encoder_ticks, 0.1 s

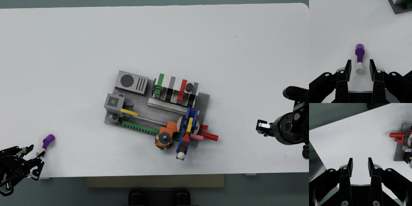R joints 137 -33 -78 101 3 35 -21, 311 -302 213, 4 -1 -100, 27 96 0, 35. L joints -64 74 43 -92 95 21 -13, 282 393 69, 53 -32 -79, -51 -86 1, 39. Camera 186 27 1243, 21 0 -98, -1 -100 0
3604,1677,1165,3202,2084,2443,1814,35,1325,2887,2536,1005,3129,2290,1895,39

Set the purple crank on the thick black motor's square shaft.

3604,1677,1165,3202,2084,2443,1814,36,1230,2880,2518,969,3123,2089,1925,44
